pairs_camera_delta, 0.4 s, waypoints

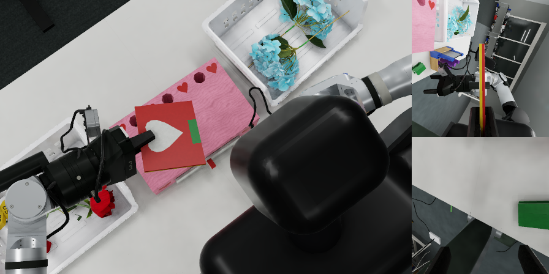R 184 94 1224, -23 55 81, 53 -63 58, 80. L -111 5 963, 81 -44 38, 9 -55 -83, 5. Camera 1354, 0 -19 -98

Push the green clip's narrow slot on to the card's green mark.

R: position x=+37 y=-23 z=+70 rotation rx=+25.3 ry=+3.0 rz=-6.3 grip=-1 | L: position x=+0 y=+0 z=+0 rotation rx=+0.0 ry=-0.1 rz=+0.0 grip=-5
